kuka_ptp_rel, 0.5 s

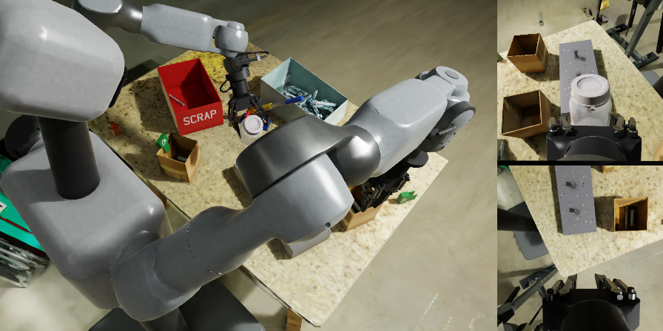R joints 94 65 -149 78 69 -19 -84, 450 -366 339, -14 3 -99, 93 -35 -14, 35. L joints 124 60 -77 -77 -60 -3 65, 507 75 203, -17 -49 -86, -92 38 -3, 69. Camera -48 -480 1045, 43 44 -79, 71 -70 0

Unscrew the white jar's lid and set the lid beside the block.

R: PTP_REL {A1 -0.80, A2 -0.85, A3 2.56, A4 3.19, A5 4.83, A6 1.00, A7 6.58}
R: GRIP(35.6)
L: PTP_REL {A1 -0.08, A2 -0.01, A3 0.04, A4 -0.03, A5 -0.03, A6 -0.03, A7 -0.02}
L: GRIP(28.8)
